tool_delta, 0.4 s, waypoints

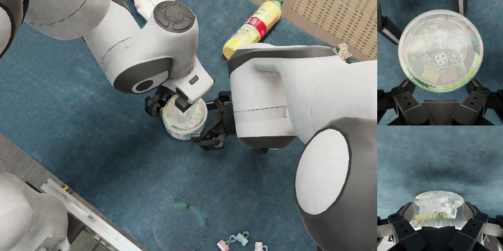R 29 872 405, -65 71 26, -36 1 -93, 80. L -42 859 451, -6 100 4, -70 -1 -72, 80. Camera 902, 0 91 41, 100 0 0

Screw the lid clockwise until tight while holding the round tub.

R491493513498499500500 L524485506503508541501
